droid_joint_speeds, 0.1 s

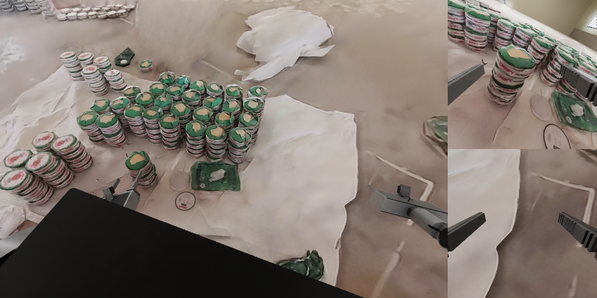R joints 113 -78 -87 -76 16 52 -9, 657 -386 162, 75 1 -67, 2 -100 1, 92. L joints -36 -79 105 -122 -79 -37 50, 392 483 185, 92 29 -25, 37 -85 37, 92. Torso joints 17. Base. Head 20 52. Camera 142 23 848, 58 22 -78, 34 -94 -1

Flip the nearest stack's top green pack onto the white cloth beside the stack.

[0.00, 0.00, 0.00, 0.00, 0.00, 0.00, 0.00, 0.00, -0.16, 0.15, 0.22, 0.47, 0.64, -0.46, -2.58, 0.00, 0.000, 0.000, 0.000, 0.00, 0.00, 0.00]
